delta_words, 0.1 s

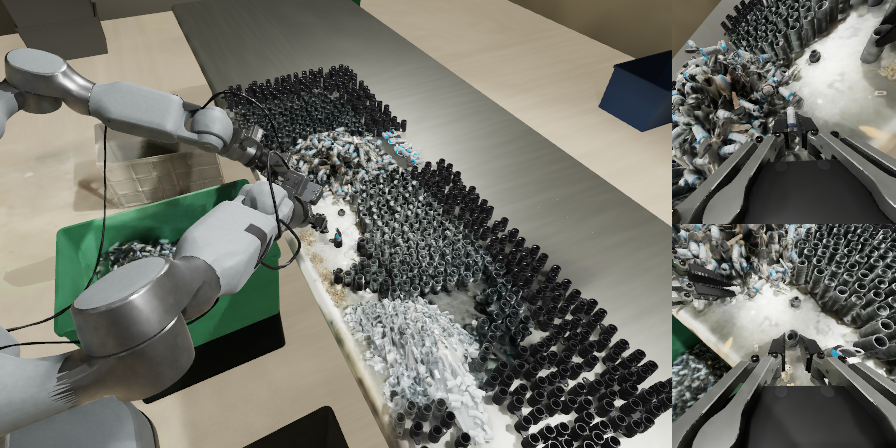R -37 728 711, 32 76 57, 87 0 -50, 21. L -84 740 846, 68 72 10, -21 33 -92, 11. Camera 765, 0 72 70, 100 0 0

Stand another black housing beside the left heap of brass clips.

R right 2 down 1 near 1 tipaway 0 open 12 L left 2 down 1 near 33 tipaway 3 cw 1 tipright 1 close 11
